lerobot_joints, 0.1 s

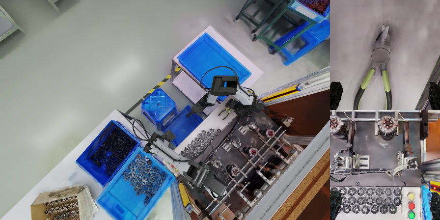R joints 15 78 100 -83 8 13, 279 -170 312, 49 -1 -87, -1 -100 0, 94. L joints 31 80 44 -53 0 -68, 182 331 41, 1 1 -100, 99 15 2, 93. Camera -31 -166 1075, -13 12 -98, 69 73 0
{"right_j1.pos": 14.8, "right_j2.pos": 77.7, "right_j3.pos": 99.8, "right_j4.pos": -83.5, "right_j5.pos": 8.3, "right_j6.pos": 13.4, "right_grip.pos": 100, "left_j1.pos": 31.1, "left_j2.pos": 79.5, "left_j3.pos": 44.3, "left_j4.pos": -53.4, "left_j5.pos": -0.1, "left_j6.pos": -68.3, "left_grip.pos": 99}

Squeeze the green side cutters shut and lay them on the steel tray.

{"right_j1.pos": 14.8, "right_j2.pos": 77.7, "right_j3.pos": 99.8, "right_j4.pos": -83.5, "right_j5.pos": 8.3, "right_j6.pos": 13.4, "right_grip.pos": 100, "left_j1.pos": 31.1, "left_j2.pos": 75.0, "left_j3.pos": 54.4, "left_j4.pos": -69.3, "left_j5.pos": 0.3, "left_j6.pos": -68.3, "left_grip.pos": 100}
